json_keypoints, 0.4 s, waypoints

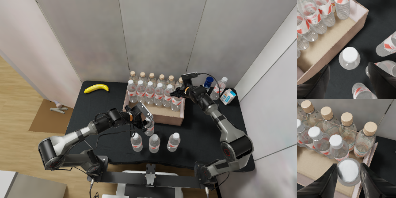R 389 -141 275, 60 22 -77, 32 -95 -2, 32. L 213 55 256, 40 -47 -79, -77 -64 -1, 61. Camera -163 2 1057, 53 4 -85, 6 -100 0
{"right": {"points": [316.6, -167.1, 367.3, 380.4, -116.7, 275.3, 397.0, -165.8, 274.5]}, "left": {"points": [164.8, 111.2, 350.6, 181.3, 28.8, 255.8, 243.9, 80.5, 256.5]}}

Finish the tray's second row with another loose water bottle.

{"right": {"points": [351.3, -177.0, 346.8, 430.9, -139.0, 264.8, 437.5, -157.9, 265.0]}, "left": {"points": [164.4, 110.4, 350.9, 181.3, 28.2, 255.8, 243.9, 81.2, 256.5]}}
